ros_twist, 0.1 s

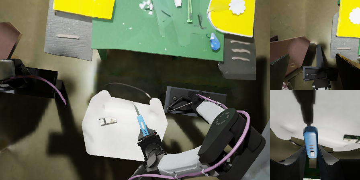R -139 -139 489, 17 7 -98, -47 88 -2, 21. L 276 361 833, 50 3 -86, 4 -100 -1, 87. Camera -1 2 1374, 2 -9 -100, 13 -99 9

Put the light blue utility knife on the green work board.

right_twist: {linear: {x: 0.142, y: 0.110, z: 0.116}, angular: {x: 0.00, y: 0.00, z: -0.91}}
right_gripper: {position: 0.000}
left_twist: {linear: {x: 0.000, y: 0.000, z: 0.000}, angular: {x: 0.00, y: 0.00, z: 0.00}}
left_gripper: {position: 0.087}
